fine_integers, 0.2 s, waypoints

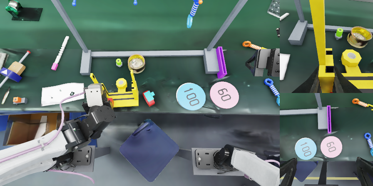R 281 -351 294, 45 3 -89, 0 -100 -3, 90. L 247 168 105, 89 1 -46, 6 -100 8, 16. Camera 55 3 715, 30 2 -95, 2 -100 -2
28136,-35124,29432,-30290,83,-7234,8960,24708,16799,10487,26504,1418,16053,1597

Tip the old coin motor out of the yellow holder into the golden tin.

28132,-35117,29444,-30288,78,-7238,8960,26397,17673,11884,25685,2458,18926,0
